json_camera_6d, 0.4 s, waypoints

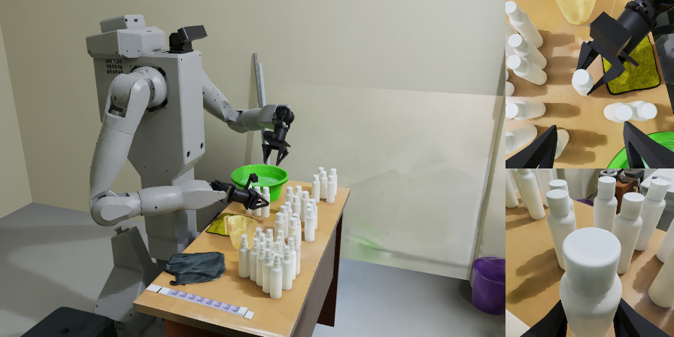R 51 140 1910, 89 24 39, 30 35 -89, 36. L 78 -28 1917, -29 94 -18, -87 -18 46, 54. Camera 884, 0 -94 -34
{"right": {"position": [0.051, 0.140, 1.910], "rotation": [0.349, -0.907, -0.237, 0.295, 0.346, -0.890], "gripper": 0.036}, "left": {"position": [0.078, -0.028, 1.917], "rotation": [-0.405, -0.288, -0.868, -0.867, -0.179, 0.465], "gripper": 0.054}}

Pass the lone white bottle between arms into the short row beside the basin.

{"right": {"position": [0.053, 0.117, 1.913], "rotation": [0.300, -0.943, -0.142, 0.535, 0.290, -0.793], "gripper": 0.023}, "left": {"position": [0.071, 0.005, 1.911], "rotation": [-0.403, -0.289, -0.868, -0.869, -0.176, 0.462], "gripper": 0.055}}
